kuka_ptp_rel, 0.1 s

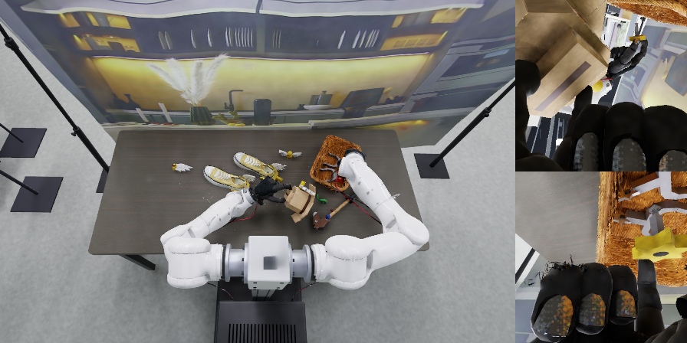R joints -52 -27 38 -94 -25 46 32, 525 -393 165, 20 38 -90, -66 73 16, 37, tips -5 -132 205, 1 -175 197, 2 -128 109, 15 -127 98, 24 -125 89. L joints 68 -67 -29 -74 55 -35 44, 348 -108 192, -41 -88 -23, 73 -47 50, 40, tips -22 133 195, -12 179 190, -18 123 105, -6 123 92, 0 126 80. Camera -151 42 1347, 47 -2 -88, 0 -100 2

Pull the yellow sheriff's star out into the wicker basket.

R: PTP_REL {A1 3.40, A2 -2.16, A3 -3.25, A4 3.12, A5 -4.72, A6 -1.89, A7 3.13}
R: GRIP(0.0)
L: PTP_REL {A1 -1.32, A2 -0.44, A3 0.99, A4 1.45, A5 4.22, A6 0.02, A7 2.82}
L: GRIP(0.0)
